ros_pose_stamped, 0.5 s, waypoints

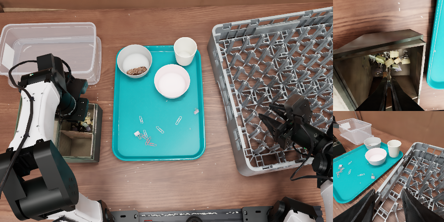R 272 -206 204, 69 60 -40, 65 -76 -2, 39. L 307 330 100, -3 -1 -100, -14 -99 1, 8. Camera 61 61 906, 30 0 -95, -3 -100 -1
right_pose: {position: {x: 0.2724, y: -0.2063, z: 0.2038}, orientation: {x: -0.786, y: -0.286, z: -0.511, w: 0.196}}
right_gripper: {position: 0.0392}
left_pose: {position: {x: 0.3068, y: 0.3296, z: 0.0998}, orientation: {x: 0.997, y: -0.071, z: -0.012, w: 0.004}}
left_gripper: {position: 0.0075}

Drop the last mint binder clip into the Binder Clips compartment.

right_pose: {position: {x: 0.2715, y: -0.2059, z: 0.2035}, orientation: {x: -0.789, y: -0.285, z: -0.510, w: 0.192}}
right_gripper: {position: 0.0398}
left_pose: {position: {x: 0.3071, y: 0.3294, z: 0.0996}, orientation: {x: 0.997, y: -0.072, z: -0.013, w: 0.002}}
left_gripper: {position: 0.0335}
